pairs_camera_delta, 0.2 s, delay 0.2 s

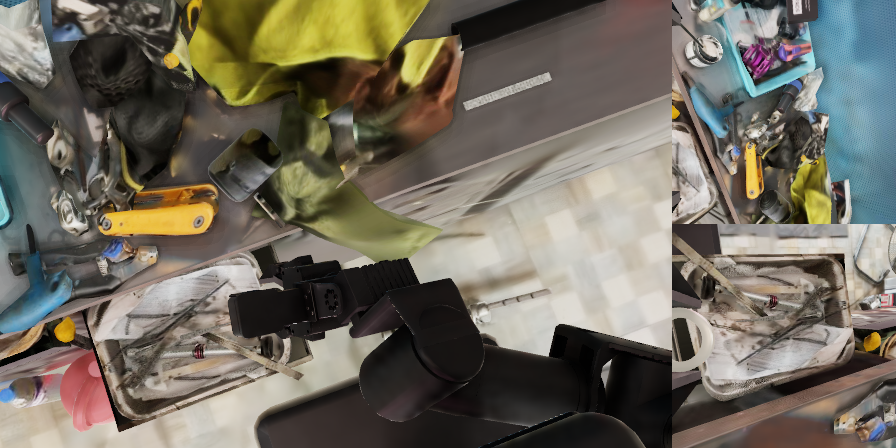R -76 97 912, -54 13 83, -17 -98 4, 48. L -375 210 623, 1 -71 70, 100 4 2, 107. Camera 899, 0 -16 -99

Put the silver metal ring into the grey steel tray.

R: position x=-39 y=+19 z=+42 rotation rx=+2.3 ry=+0.7 rz=-2.9 grip=-45
